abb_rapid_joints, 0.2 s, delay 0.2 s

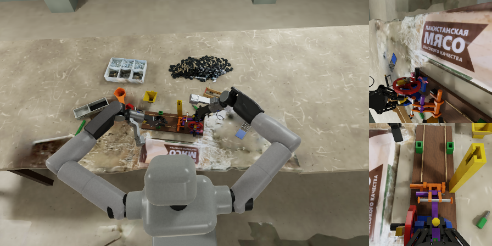R joints 110 48 -117 -86 65 24 51, 483 -98 103, 10 60 -79, 99 -16 0, 12. L joints -100 56 105 -94 5 -48 -30, 436 72 128, 9 -75 -65, -3 65 -76, 19. Camera -122 -22 1145, 48 -1 -88, -5 -100 -1
T_ROB_R: MoveAbsJ [109.8,48.1,-117.1,-86.4,65.3,24.1,51.3], vmax, fine, tool0;
T_ROB_R: g_MoveTo 11.7;
T_ROB_L: MoveAbsJ [-100.3,55.8,104.9,-94.2,4.9,-47.9,-29.5], vmax, fine, tool0;
T_ROB_L: g_MoveTo 19.5;

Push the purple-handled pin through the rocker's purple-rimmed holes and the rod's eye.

T_ROB_R: MoveAbsJ [110.1,47.9,-117.3,-86.4,65.2,24.4,51.3], vmax, fine, tool0;
T_ROB_R: g_MoveTo 26.7;
T_ROB_L: g_MoveTo 18.3;
